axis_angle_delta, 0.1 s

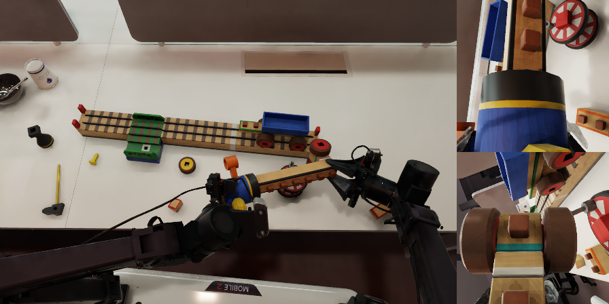R 324 -213 186, 50 83 -26, -41 -4 -91, 31. L 230 8 222, 73 -38 -56, -65 -16 -74, 64. Camera 15 5 878, 43 4 -90, 8 -100 0

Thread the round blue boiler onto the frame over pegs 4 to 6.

right position: -0.2 0.1 0.1; rotation: 0.68 0.15 0.71 0.7; gripper: 0.0
left position: 0.1 -1.1 0.2; rotation: -0.80 0.21 -0.56 1.8; gripper: 2.4
